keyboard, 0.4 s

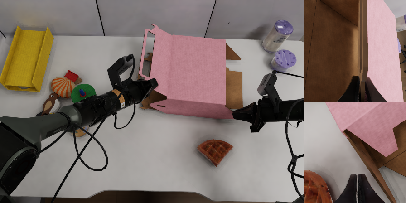R 269 765 296, -76 63 16, 49 41 77, 0. L 9 705 369, 68 45 58, 59 -81 -6, 2. Camera 863, 1 91 40, 100 -1 0

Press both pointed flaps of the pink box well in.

R> d4 f24 s7 k4 e2 L> x2
